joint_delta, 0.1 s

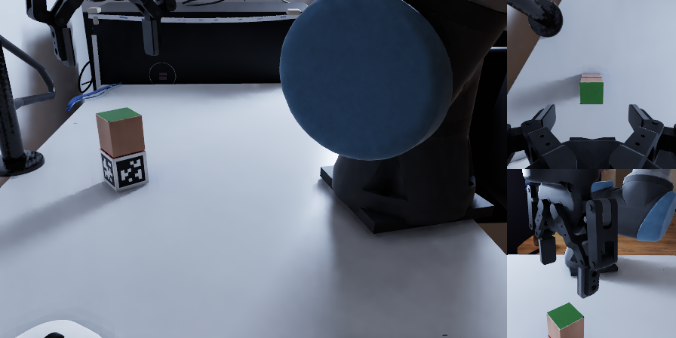R joints -226 -114 138 -114 -90 21, 296 -112 153, 0 0 -100, -92 -39 0, 85. Camera 280 412 248, -23 -88 -42, -97 26 0

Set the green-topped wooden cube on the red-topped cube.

R499500499499501499501
